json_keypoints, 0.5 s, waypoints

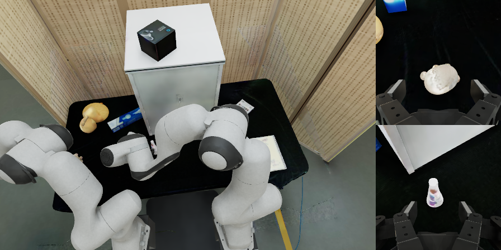R 359 143 163, 48 -31 -82, -55 -84 -1, 56. L 396 621 109, 16 -64 -75, -96 -27 2, 85. Camera -158 -39 1191, 52 -4 -85, -11 -99 -2
{"right": {"points": [301.7, 180.1, 261.7, 379.8, 175.1, 163.1, 338.3, 111.5, 162.7]}, "left": {"points": [377.3, 698.2, 198.7, 346.0, 607.1, 110.0, 447.0, 635.2, 107.5]}}

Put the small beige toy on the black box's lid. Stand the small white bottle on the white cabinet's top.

{"right": {"points": [297.6, 178.4, 238.9, 383.3, 173.9, 146.8, 346.3, 107.4, 147.0]}, "left": {"points": [378.8, 704.9, 188.9, 349.1, 616.4, 97.0, 450.0, 645.3, 96.4]}}
